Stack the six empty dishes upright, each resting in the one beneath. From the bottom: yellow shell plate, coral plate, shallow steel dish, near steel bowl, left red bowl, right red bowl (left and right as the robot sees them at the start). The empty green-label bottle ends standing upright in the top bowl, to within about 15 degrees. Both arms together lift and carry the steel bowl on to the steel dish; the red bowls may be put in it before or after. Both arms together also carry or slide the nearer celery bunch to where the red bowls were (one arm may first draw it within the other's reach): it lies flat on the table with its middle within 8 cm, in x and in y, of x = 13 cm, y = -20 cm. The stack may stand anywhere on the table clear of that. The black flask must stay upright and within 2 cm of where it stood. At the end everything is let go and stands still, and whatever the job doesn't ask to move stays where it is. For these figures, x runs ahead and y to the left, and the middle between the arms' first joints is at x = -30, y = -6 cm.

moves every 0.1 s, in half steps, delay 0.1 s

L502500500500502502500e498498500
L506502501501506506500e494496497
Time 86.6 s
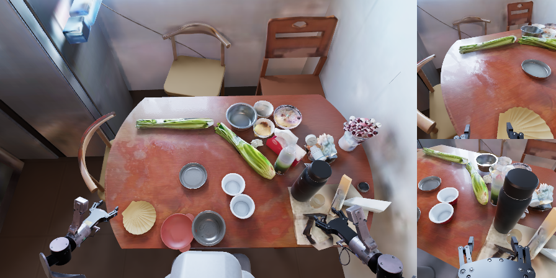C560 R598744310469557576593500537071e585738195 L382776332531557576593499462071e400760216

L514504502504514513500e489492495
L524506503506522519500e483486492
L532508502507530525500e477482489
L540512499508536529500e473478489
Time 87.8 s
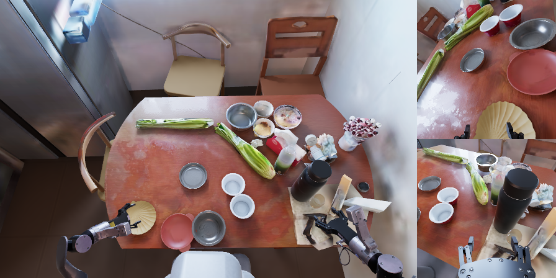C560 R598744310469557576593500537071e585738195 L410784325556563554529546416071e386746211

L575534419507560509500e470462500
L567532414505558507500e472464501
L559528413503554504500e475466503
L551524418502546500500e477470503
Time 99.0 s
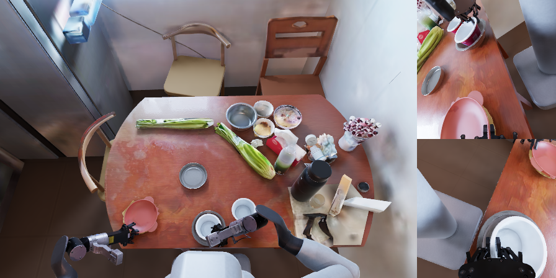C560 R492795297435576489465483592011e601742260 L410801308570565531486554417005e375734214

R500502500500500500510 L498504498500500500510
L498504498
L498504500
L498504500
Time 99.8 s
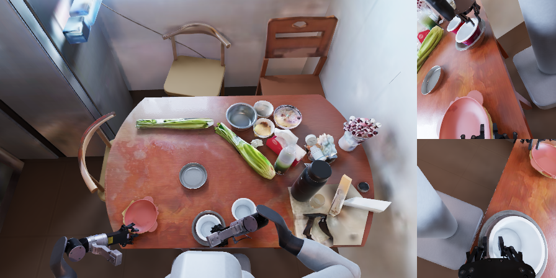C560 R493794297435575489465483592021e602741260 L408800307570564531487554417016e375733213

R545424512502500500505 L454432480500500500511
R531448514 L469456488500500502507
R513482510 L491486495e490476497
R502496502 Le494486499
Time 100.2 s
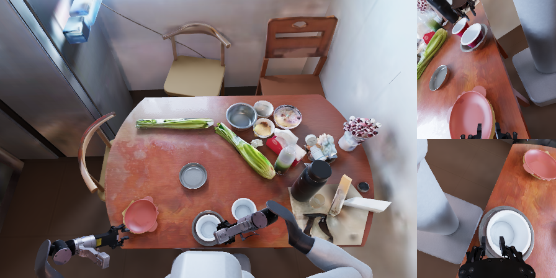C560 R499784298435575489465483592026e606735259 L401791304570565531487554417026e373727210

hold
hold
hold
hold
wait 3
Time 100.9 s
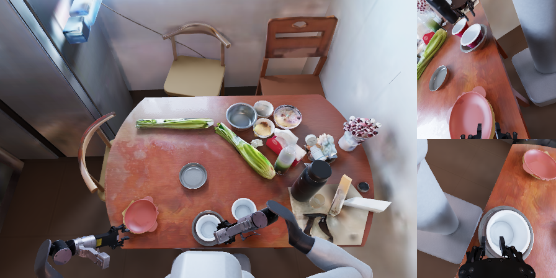C560 R499783298435575489465483592026e607735259 L401791304570565531487554417026e372726210

R509506511496506498500e502496502
R533518542489520491500e505488511
R568532583480536483500e507476521
R598534617474550479500e509466527
R620528634472558478500e511462528
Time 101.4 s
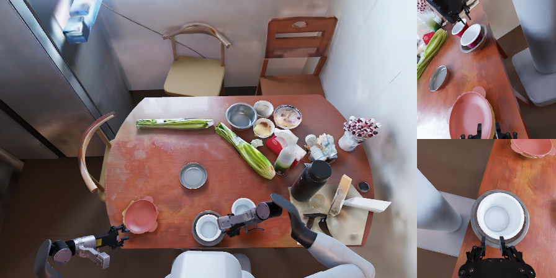C560 R505786306438578491476493597026e607732261 L401791304570565531487554417026e372726210

R629512633474562483500e511458526
R627498617477560487500e510460519
R607490594483550490500e508468515
R569492557489530495500e505480511
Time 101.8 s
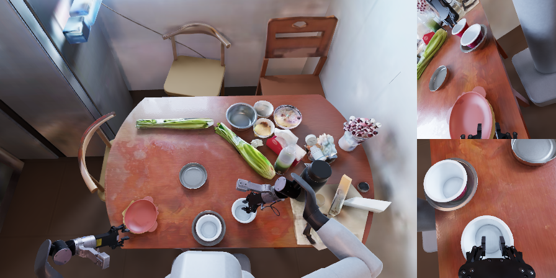C560 R532789333446584500523515596026e609724266 L401791304570565531487554417026e372726210

R529496524496512498500e501492506
R507502505
hold
hold
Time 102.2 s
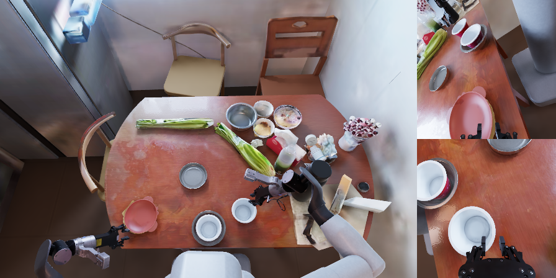C560 R538788338448585502532517593026e610722267 L401791304570565531487554417026e372726211

hold
L501500504500498498500e502504500
L506500515501492494500e501510504
L512500532500486486500e505518509
L516500548498478480500e506528515
L520498565497472475500e507534521
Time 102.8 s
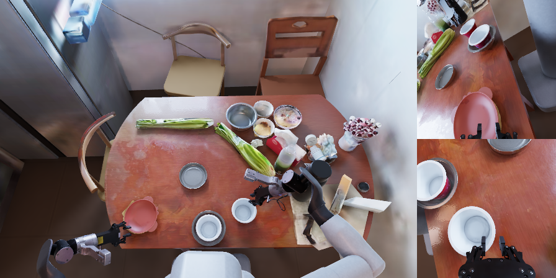C560 R538788338448585502532517593026e610722267 L403790309572560536496555416026e373728212

L527498576494470471500e509540527
L529498588490466467500e509546537
L534498599488464464500e513548544
L540500604486466464500e514548552
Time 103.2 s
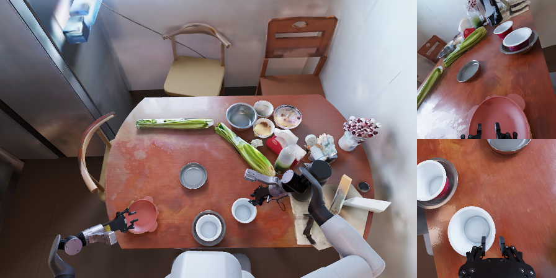C560 R538788338448585502533517593026e610722267 L409790325573546550528547416026e375736218

L545502608483468462500e514548564
L551506611478470463500e515544572
L559510610474474465500e516540581
L568510605472480468500e517532589
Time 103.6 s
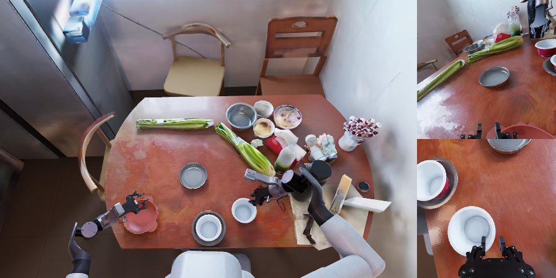C560 R538788338448585502533517593026e610722267 L416790345570536561555527421026e377744228

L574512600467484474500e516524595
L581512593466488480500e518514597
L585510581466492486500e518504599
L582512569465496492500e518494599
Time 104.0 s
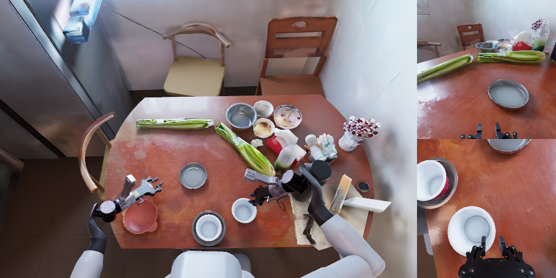C560 R538788338448585502532517593026e610722267 L432794366569538561569492428026e381749249

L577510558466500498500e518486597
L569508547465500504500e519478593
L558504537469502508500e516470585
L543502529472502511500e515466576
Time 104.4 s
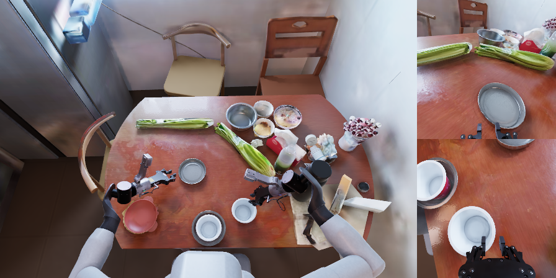C560 R538788338448585502532517593026e610722267 L447797376568552551570473434026e384746267

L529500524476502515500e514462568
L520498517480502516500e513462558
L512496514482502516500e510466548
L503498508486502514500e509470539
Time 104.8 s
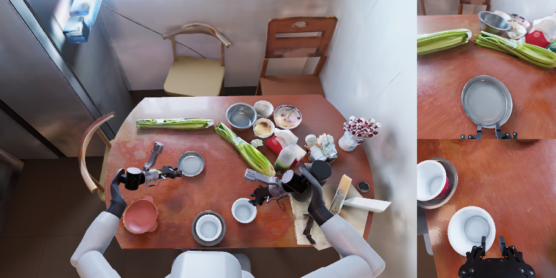C560 R538788338448585502532517593026e610722267 L452797380563567540572468438026e386739279

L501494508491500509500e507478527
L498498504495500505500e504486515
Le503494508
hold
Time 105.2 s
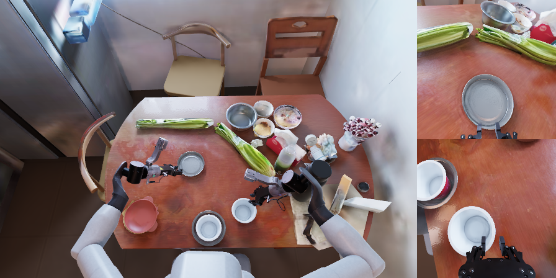C560 R538788338448585502532517593026e610722267 L453797381559572535574469440026e388735284

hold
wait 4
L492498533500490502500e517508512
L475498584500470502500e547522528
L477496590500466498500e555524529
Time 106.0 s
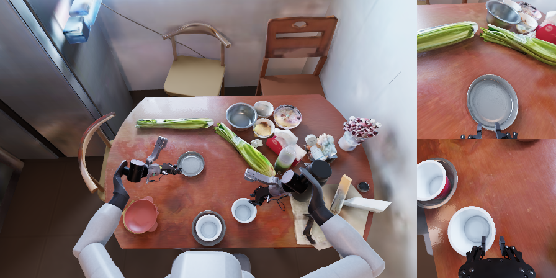C560 R538788338448585502532517593026e610722267 L450797386556574538578470445026e389736285

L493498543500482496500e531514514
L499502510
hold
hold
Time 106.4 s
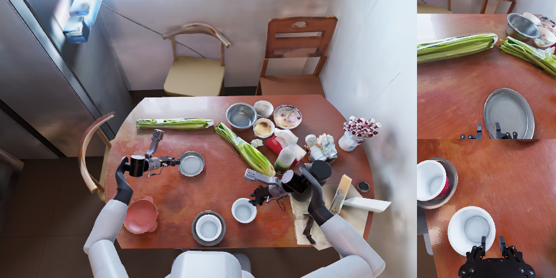C560 R538788338448585502532517593026e610722267 L448797394552573545583469454026e395738289

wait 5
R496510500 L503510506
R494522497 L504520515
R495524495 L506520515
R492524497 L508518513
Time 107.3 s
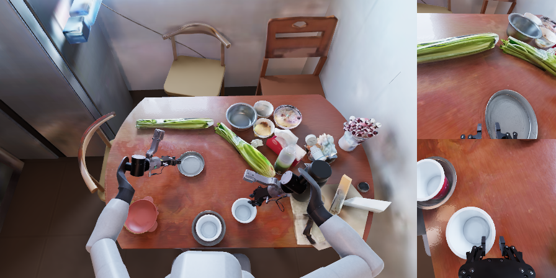C560 R538790338448585503532517593026e610723267 L449799396552573545583469454026e397739290

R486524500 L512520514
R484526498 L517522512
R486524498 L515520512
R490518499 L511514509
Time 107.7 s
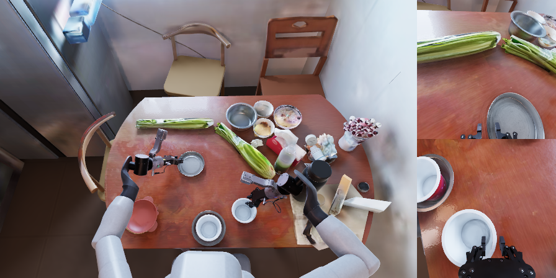C560 R535795338448585503533517593026e608726268 L452803399552573545583469454026e402739293

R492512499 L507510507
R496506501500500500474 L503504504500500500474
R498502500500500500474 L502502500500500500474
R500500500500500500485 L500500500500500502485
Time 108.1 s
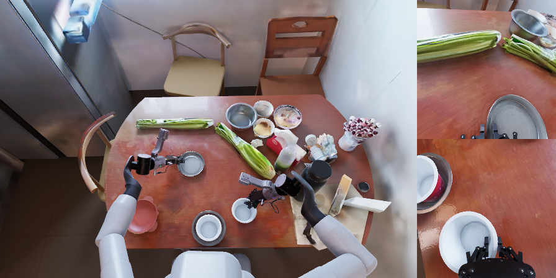C560 R534798338448585502532517593013e607727268 L453805400552573545583469454010e404739294

R500500500500500500490
R500500500500500500490
R500500500500500500490
R500486500 L500486500
R500472500 L500472500
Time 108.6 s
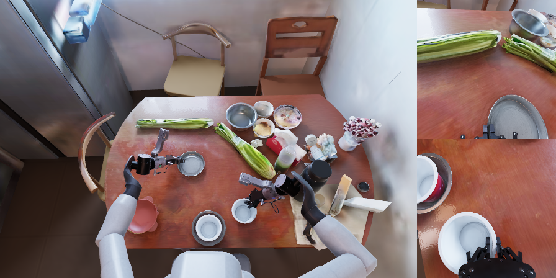C560 R534797338448585502532517593011e607727268 L453805400552573545583469454005e403739294

R484452496 L482456482
R471440492 L466448464
R463436489 L454450452
R465438492 L456450448
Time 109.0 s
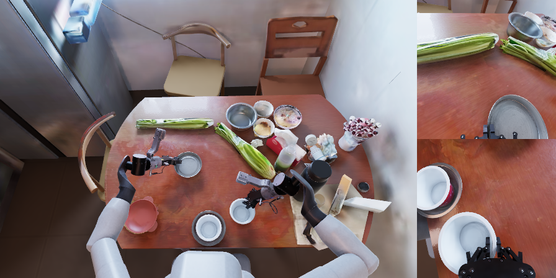C560 R531791336448585501533518593011e608725269 L450798396551573545583470454005e397738290

R465438492 L456450450
R463436489 L456452450
R476460495 L475470471
R490482503 L491488491
